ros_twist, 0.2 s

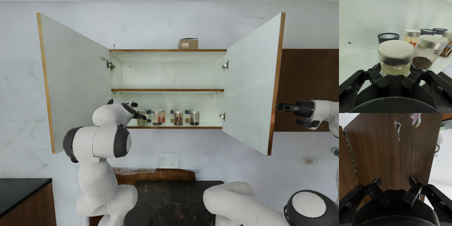R 88 -496 863, 48 87 8, -88 48 3, 85. L 543 217 721, 78 -45 -43, -50 -87 1, 85. Camera -577 21 919, 99 -3 -14, -3 -100 0

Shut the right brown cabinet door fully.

right_twist: {linear: {x: 0.035, y: 0.090, z: 0.012}, angular: {x: -0.13, y: 0.06, z: -0.04}}
right_gripper: {position: 0.085}
left_twist: {linear: {x: -0.194, y: 0.099, z: 0.048}, angular: {x: 0.00, y: -0.01, z: 0.02}}
left_gripper: {position: 0.085}
